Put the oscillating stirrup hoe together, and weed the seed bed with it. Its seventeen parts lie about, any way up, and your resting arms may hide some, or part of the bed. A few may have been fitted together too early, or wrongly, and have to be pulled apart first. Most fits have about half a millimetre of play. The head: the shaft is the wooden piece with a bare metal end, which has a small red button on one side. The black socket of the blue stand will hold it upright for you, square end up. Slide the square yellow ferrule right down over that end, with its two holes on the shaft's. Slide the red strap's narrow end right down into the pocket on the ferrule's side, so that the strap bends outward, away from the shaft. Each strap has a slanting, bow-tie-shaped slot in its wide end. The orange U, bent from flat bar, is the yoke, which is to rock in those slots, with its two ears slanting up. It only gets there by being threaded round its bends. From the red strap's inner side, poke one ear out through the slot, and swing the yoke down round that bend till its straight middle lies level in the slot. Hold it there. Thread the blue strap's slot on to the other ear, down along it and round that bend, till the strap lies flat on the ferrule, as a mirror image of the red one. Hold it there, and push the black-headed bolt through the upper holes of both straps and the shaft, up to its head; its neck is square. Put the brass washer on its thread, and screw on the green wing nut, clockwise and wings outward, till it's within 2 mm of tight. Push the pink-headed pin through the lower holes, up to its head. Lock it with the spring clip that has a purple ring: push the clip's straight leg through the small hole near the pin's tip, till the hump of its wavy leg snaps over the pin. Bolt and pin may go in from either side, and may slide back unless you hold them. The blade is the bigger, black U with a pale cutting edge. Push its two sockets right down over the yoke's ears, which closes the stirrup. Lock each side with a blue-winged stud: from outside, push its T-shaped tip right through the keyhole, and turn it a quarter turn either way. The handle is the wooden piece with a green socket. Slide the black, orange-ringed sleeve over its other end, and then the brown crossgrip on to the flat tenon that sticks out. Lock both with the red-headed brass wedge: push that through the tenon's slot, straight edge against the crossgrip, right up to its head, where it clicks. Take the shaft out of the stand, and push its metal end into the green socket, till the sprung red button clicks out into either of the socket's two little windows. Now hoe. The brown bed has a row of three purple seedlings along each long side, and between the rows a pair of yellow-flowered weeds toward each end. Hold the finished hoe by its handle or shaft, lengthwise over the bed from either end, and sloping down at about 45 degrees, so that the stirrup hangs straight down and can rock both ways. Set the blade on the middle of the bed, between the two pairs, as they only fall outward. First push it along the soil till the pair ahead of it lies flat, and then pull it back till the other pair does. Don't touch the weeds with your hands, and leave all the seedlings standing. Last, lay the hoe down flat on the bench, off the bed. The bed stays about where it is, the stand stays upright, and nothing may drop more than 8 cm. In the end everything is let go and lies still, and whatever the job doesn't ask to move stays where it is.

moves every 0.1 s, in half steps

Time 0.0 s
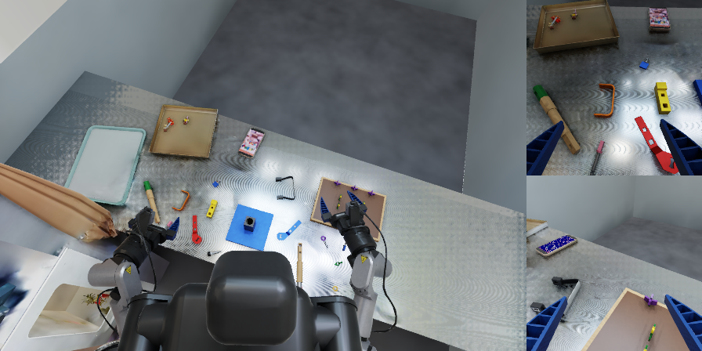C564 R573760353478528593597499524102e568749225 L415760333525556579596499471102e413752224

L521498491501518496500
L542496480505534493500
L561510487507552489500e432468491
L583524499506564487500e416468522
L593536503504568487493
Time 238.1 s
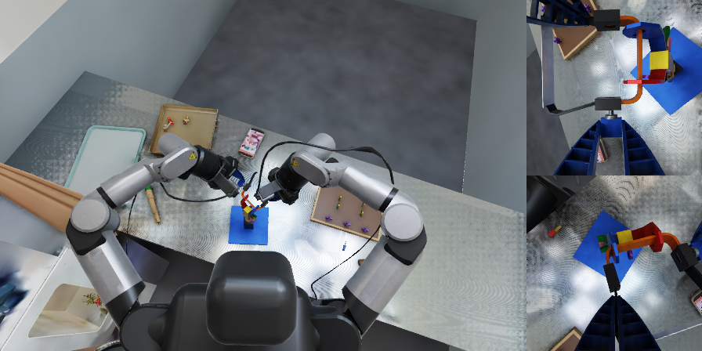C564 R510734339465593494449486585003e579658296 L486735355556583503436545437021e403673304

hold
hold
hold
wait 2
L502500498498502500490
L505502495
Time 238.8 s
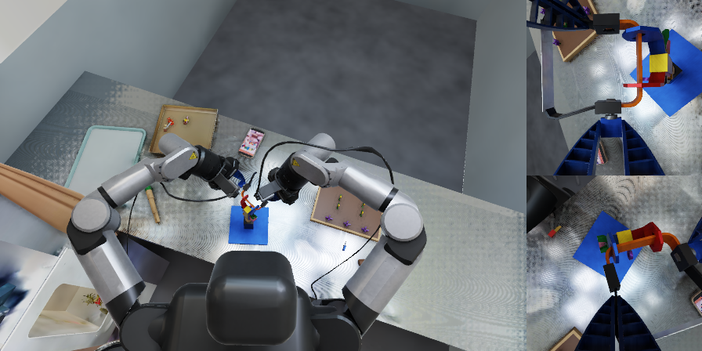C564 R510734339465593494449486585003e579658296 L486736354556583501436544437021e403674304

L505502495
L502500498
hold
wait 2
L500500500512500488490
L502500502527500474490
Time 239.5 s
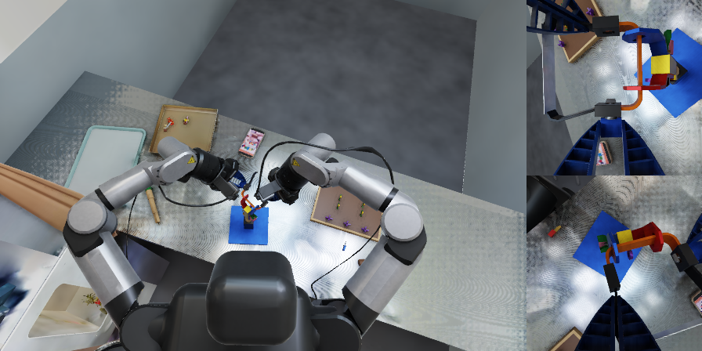C564 R510734340465593494449486585003e579658296 L487736354561579507438552441021e399676301

L500500500539500460490
L500500498546500453490
L497500496551500446490
L501502494545502447490
L495504497527498462490
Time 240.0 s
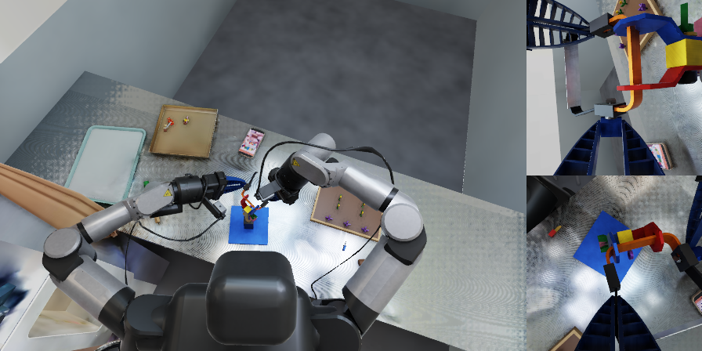C564 R510734339465593494449487585003e579658296 L487735354587539531468591474021e382696286

L501502496527498462490
L498500500526498470490
L496500499530498457490
L500498498545502449490
L496500499529498460490
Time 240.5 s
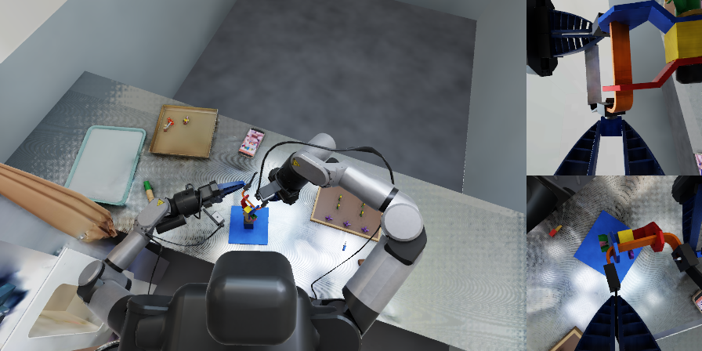C564 R511734339465593494449487585003e579658296 L487735354593497536501600507021e390733273

L496500499530500457490
L498498498544502453490
L498500502539500450490
L500500502521500475490
L503500504503500494490
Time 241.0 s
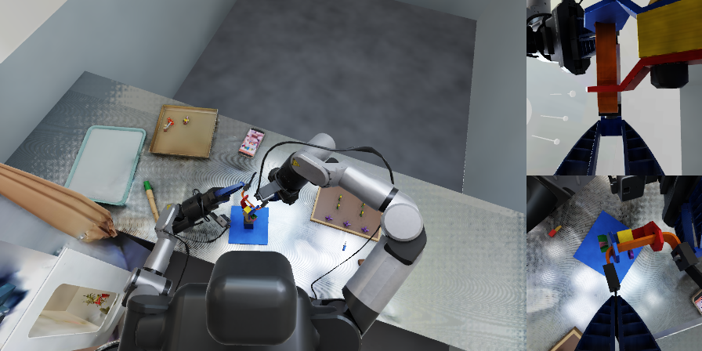C564 R510734339465593494449487585003e579658296 L487735354586459530531589534021e413749271

hold
hold
R498500500498500500514
R498500500498500500510
R502500502500500500506
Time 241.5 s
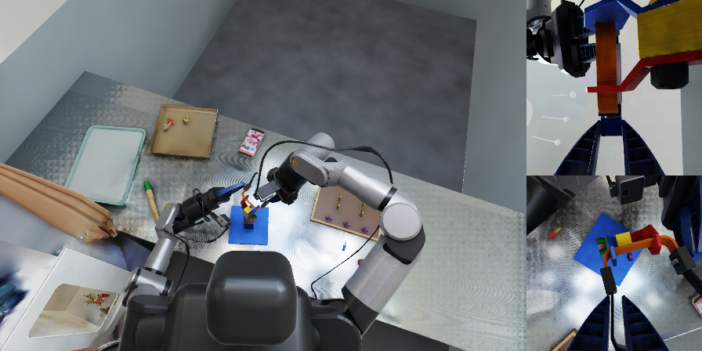C564 R509734339464593493449487585012e578658296 L487735354586459529531589534021e413749272

R506500501
R504500501
R504500499
R504500499
R504500501
R506500501
R506500501
R506496501
R508490501
R514476502
R517466504
R517462506
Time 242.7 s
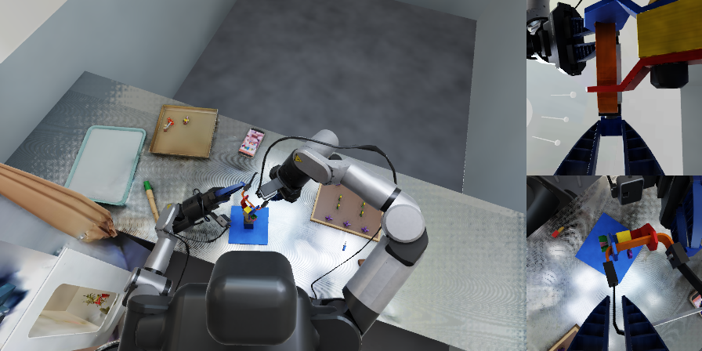C564 R511730339464593493449487585012e579657295 L487735354586459529531589534021e413749272

R517464506
R511478505
R506492503
R506498499
R506498499
R504498499
R504498499
R504498499
R504498499
R504498499
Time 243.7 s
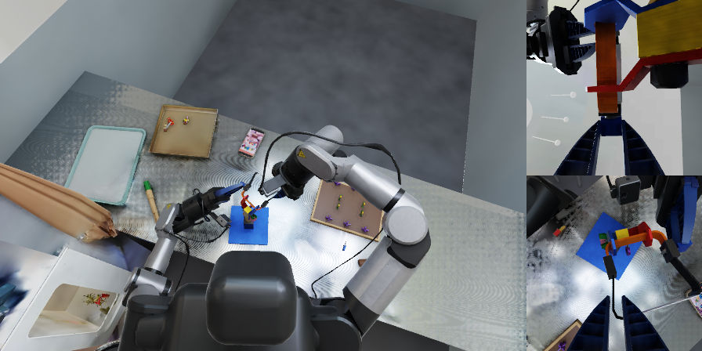C564 R513726340464593493449487585012e580656294 L487735354586459529531589534021e413749272

hold
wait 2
R520480501
R538458501500502500500
R570462496503516506500
R595476485507528509500
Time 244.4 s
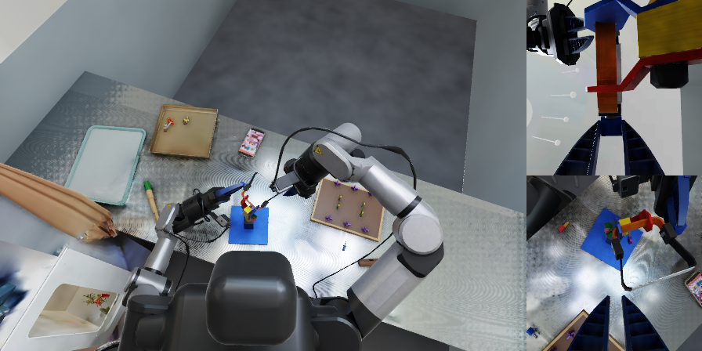C564 R524719339462592497456484588012e587655287 L487735354586459529531589534021e413749272

R607504471508540513500
R602524462508548517500
R599542454509556519500e592538352
R592550451511558519500
R587558445511560519505
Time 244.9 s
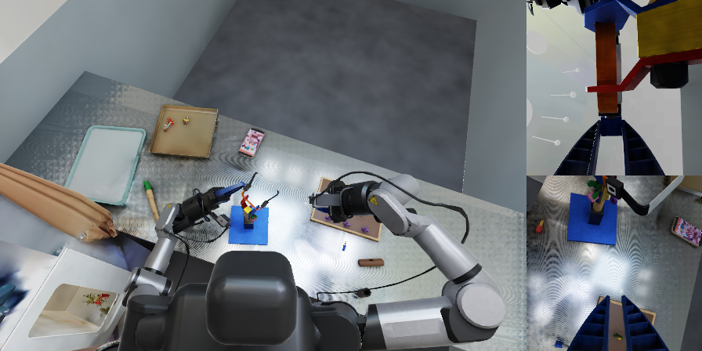C564 R549726331453584528505471595013e608661252 L487735354586459529531589534021e413749272

R583564446511562521505
R577570443511564523507
R575574441509566523500
R567576442507564523506e457470393
R559576445507562523500e455446440
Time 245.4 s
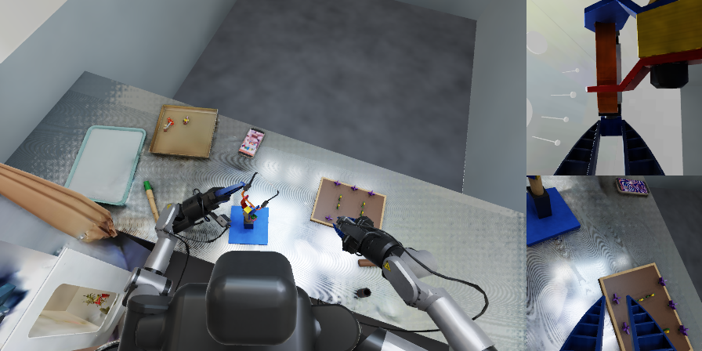C564 R568742320465568564563466570022e605662218 L487735354586459529531589534021e413749272

R547570449502548518506
R532556455502536514500
R530550466504534512506e497446565
R530562457500536512500
R529562460500538514506
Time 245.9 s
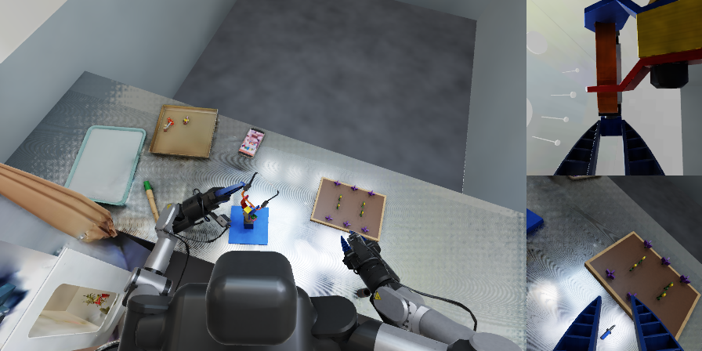C564 R579754312483560578587472541031e604654226 L487735354586459529531589534021e413749272

R527560462502538516500
R527564464504542518500e542558599
R528574458504546518500
R524588454505552520500
R522596455507556521500
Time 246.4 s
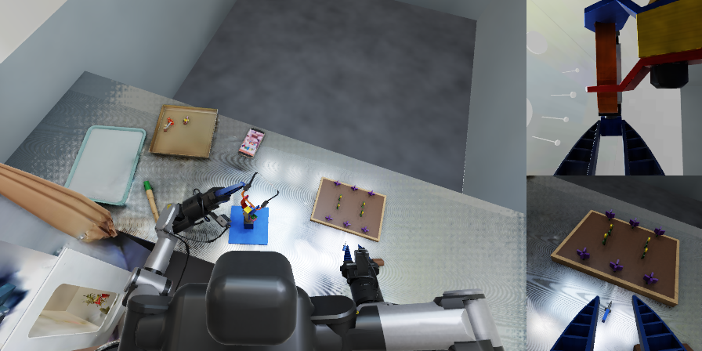C564 R588771305511551585599485496034e612675246 L487735354586459529531589534021e413749272

R505608463507556523500
R492614473509556523500
R469586496508536515500e473640494
R457560510503516508500e478592471
R482528502501510504500
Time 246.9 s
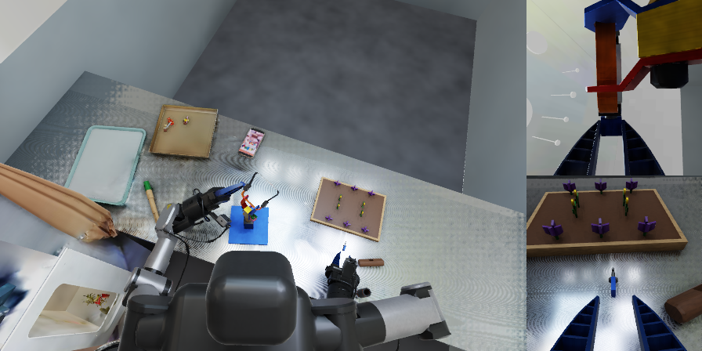C564 R584791302533549580593499463034e609710252 L487735354586459529531589534021e413749272

R494508499
hold
hold
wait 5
R505506509500498500488
R509512519500498500488
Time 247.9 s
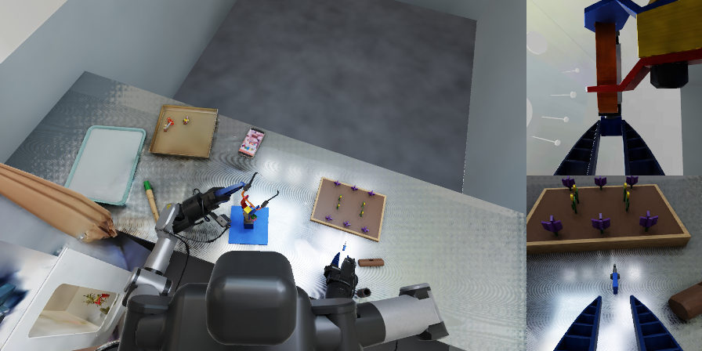C564 R585793303533550580593499463027e609712252 L487735354586459529531589534021e413749272

R512512527502498500493
R508510527e501500494
R507508519e501500490
R508508511
R506508511
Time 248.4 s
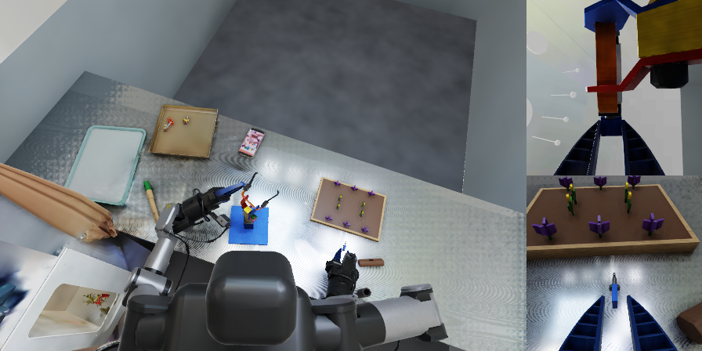C564 R587796308533550581593499463023e609712252 L487735354586459529531589534021e413749272

R504506514
R502506514
R504506514
R502504512
R499502508
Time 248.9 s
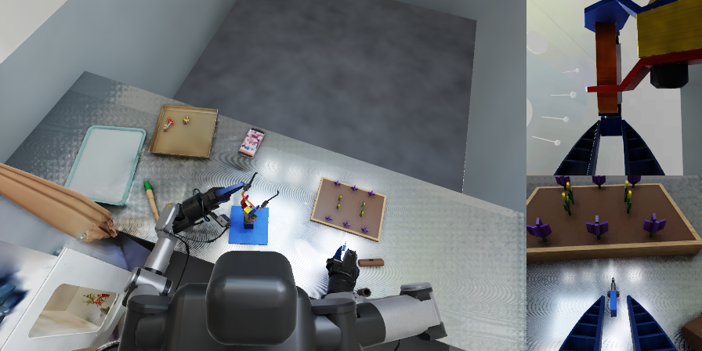C564 R588797310533549581593499463023e609712253 L487735354586459529531589534021e413749272

R499500504
hold
hold
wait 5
R500500500500500500478
R500500500500500500478
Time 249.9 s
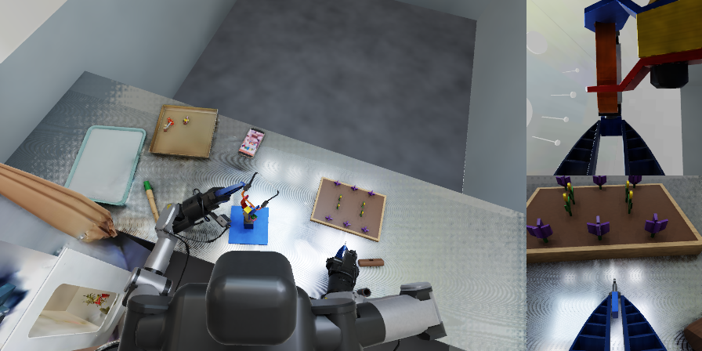C564 R588797310532549581593499463008e609712253 L487735354586459529531589534021e413749272

R500500500500500500491
hold
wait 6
R500488500
R502476500
R502454500
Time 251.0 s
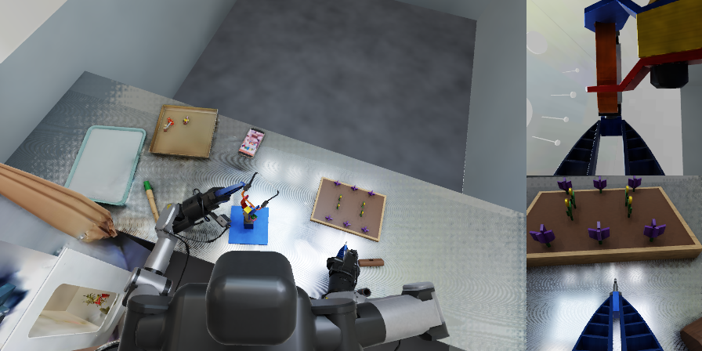C564 R588794310532550581593499463006e609709253 L487735354586459529531589534021e413749272

R502438500
R500458502
R500486502
hold
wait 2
R483490506491492507496
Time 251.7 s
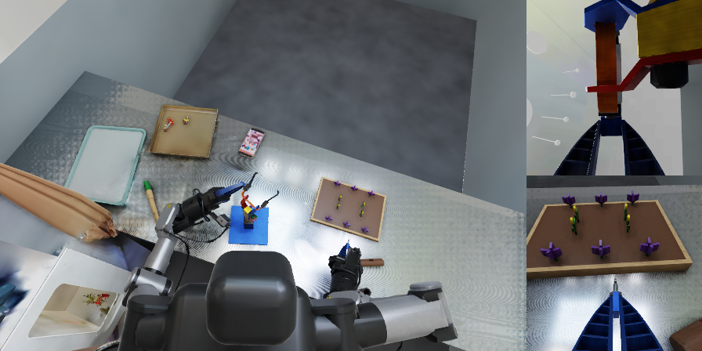C564 R587787310531551580593500464006e611702253 L487735354586459529531589534021e413749272

R466480515482486515496
R439498525474476528496
R415524528469470539496
R405514529474470542496
R399502530478470545496
